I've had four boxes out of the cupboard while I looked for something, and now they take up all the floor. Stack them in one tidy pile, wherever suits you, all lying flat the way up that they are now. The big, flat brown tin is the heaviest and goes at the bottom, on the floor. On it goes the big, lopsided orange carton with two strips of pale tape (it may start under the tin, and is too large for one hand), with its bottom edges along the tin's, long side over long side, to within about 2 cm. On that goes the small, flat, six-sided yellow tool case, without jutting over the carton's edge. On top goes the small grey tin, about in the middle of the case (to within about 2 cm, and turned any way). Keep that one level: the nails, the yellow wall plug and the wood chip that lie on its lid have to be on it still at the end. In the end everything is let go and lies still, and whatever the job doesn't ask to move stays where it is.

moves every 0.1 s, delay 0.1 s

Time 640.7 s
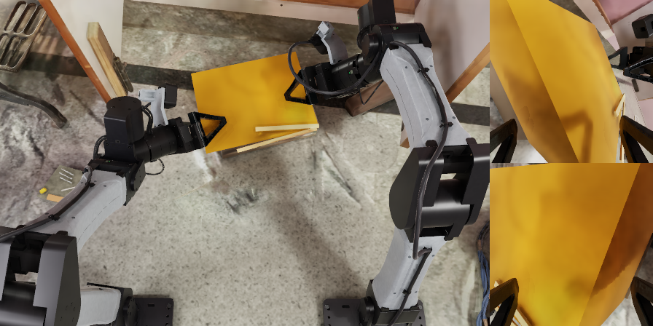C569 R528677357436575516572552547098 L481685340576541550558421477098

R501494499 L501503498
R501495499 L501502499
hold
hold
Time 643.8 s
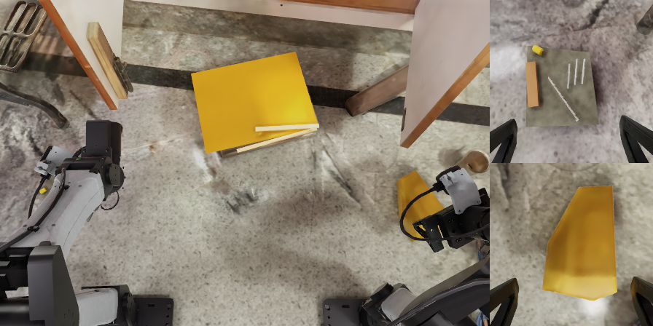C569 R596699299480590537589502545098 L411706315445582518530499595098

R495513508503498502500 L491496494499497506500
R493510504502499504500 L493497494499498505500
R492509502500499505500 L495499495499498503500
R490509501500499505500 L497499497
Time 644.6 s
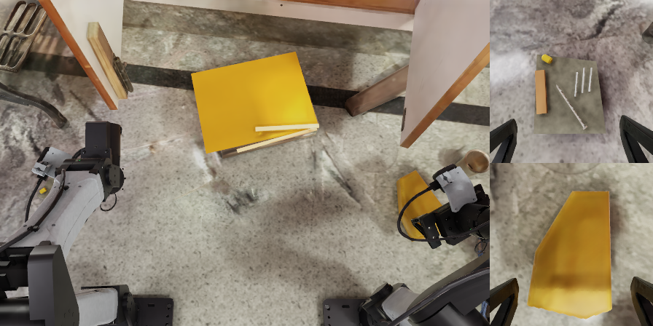C569 R596703301479589540588500547098 L408705313440579516528502596098

hold
hold
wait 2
R498507502 L495506502
R497513506 L490513504
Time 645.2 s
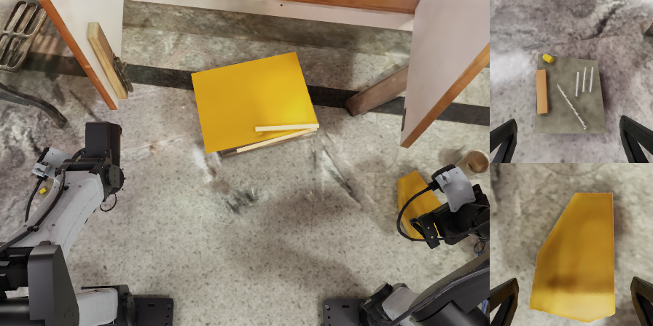C569 R595703301477589540588501547098 L408705313440579515527502596098

R496521510 L484521507
R497525513 L482528509
R501522514501503498500 L485526512
R501520512501504498500 L488521515503503499500
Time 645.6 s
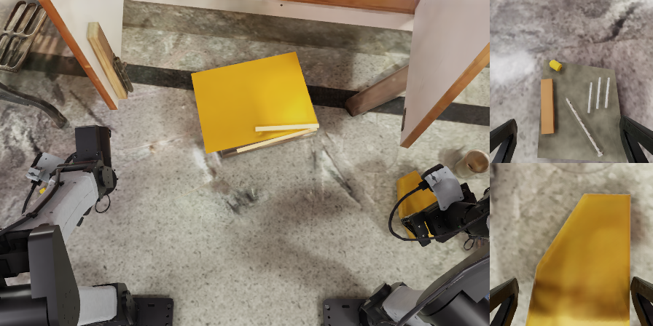C569 R592710304475589539587503550098 L402711312439578512523504597098

R502516509501504498500 L493517514502504499500
R504512508501503497500 L496519508499504498500
R506507507501503497495 L499512507500504498495
R506504505501503497495 L500507507501504498495
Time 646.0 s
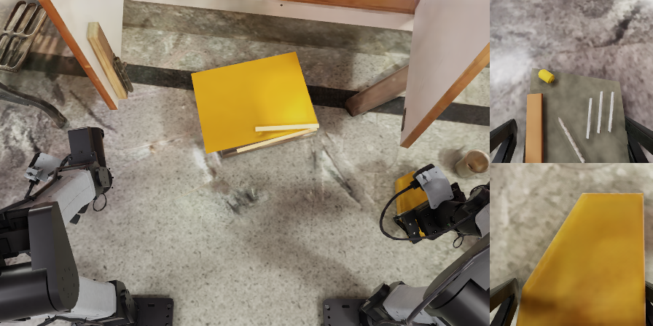C569 R591714306475589539587503549098 L399716314439578512523503597098

R506502503500503498490 L502505506502504499490
R504502501500502498490 L502505504501503499490
R504502500499502498490 L503505503500503499490
R504502500499502498490 L503505501499502498490
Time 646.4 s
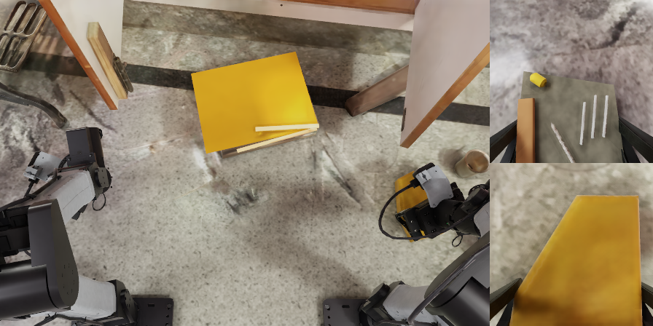C569 R592715307476588540587502548089 L398716316439578514525502597085

R504497499499502498495 L504500500499502498490
R504492498499501499495 L505495500499502499495
R505483497499501499495 L508487499499502499495
R506474495499501498505 L509479498499502499495
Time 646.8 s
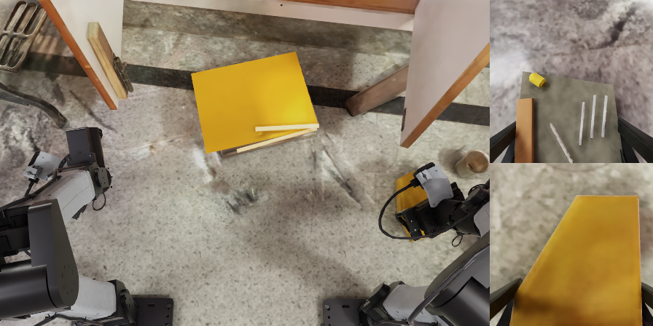C569 R591715307476589540588502548089 L398716316439578514525502597084

R507470496 L509474498500501499505
R508469498502501497500 L507471502
R507478499 L502473507505499501500
R505485499 L499476511507499502500
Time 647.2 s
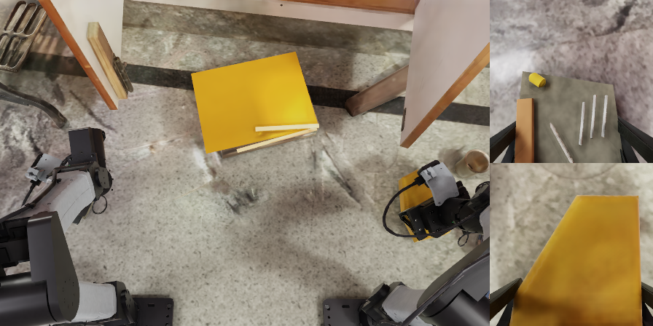C569 R592709306477589539588503547089 L401714312442581511528507596084

R505489500 L498479511507498503500
R506488502502499498500 L497480512507498503500
R507488503502499497500 L497480513508498503500
R508488504503500497500 L497479514508498503500
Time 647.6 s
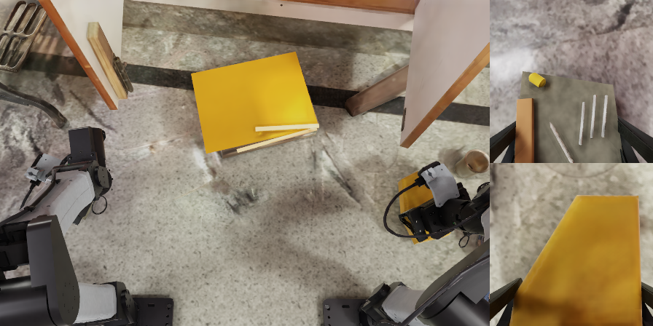C569 R591709305475589538588504547089 L402714312443581510528508596084

R507490504503500497500 L497481513508499503500
R505494502 L497486508505499503500
R502497501 L497494502502499502500
L497498500
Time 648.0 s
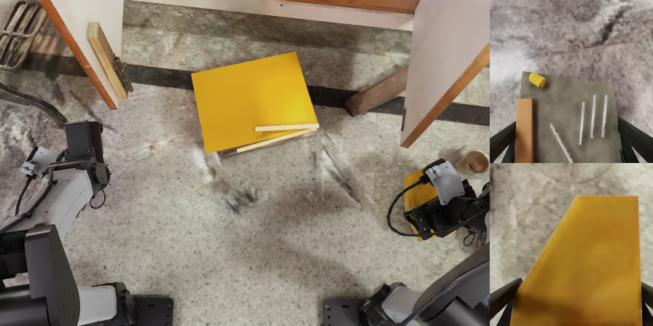C569 R593706305478589540588501547089 L401709315442580515527502596084

L498499500
L498499500
hold
hold
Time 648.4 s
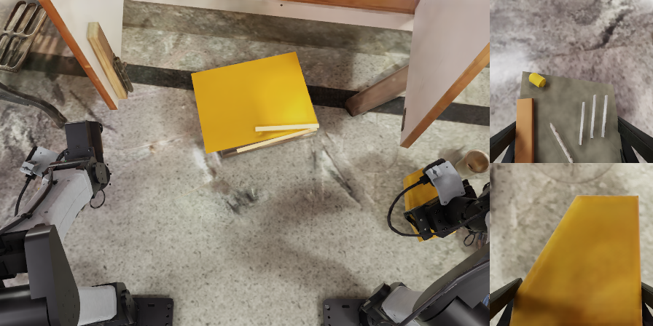C569 R593706305477589540588501547089 L401709315441579515526502596084

hold
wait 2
R493493498
R485486495
R468473490
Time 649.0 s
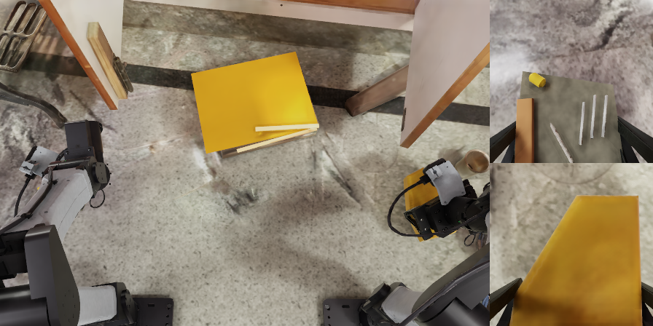C569 R593705305478589540588500547089 L401709315441579515526502596084

R451467485
R436464482496502503500
R429466479494504505500
R427470482492505507500
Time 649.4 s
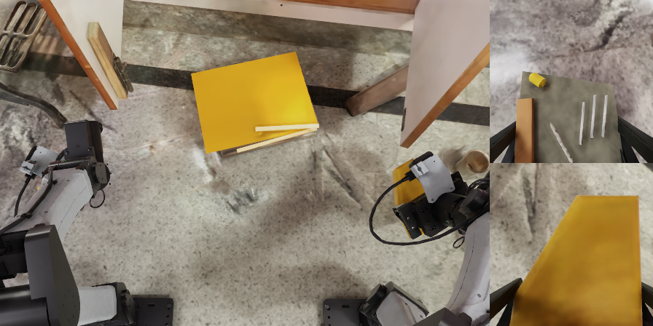C569 R579690304481587546586492551089 L401709315441579515526502596084

R430470487491508506500
R435469499492510504500
R439468510494513502500
R445473523495518501500
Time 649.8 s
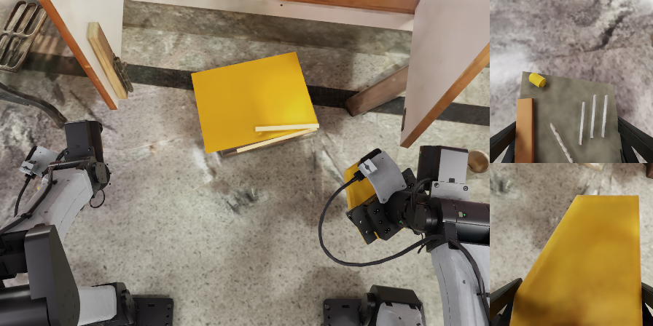C569 R552679300473588539581499558089 L401709315441579515526502596084

R450476534497521500500
R455482547499522499500
R458484556501522499500
R461484566505520499500
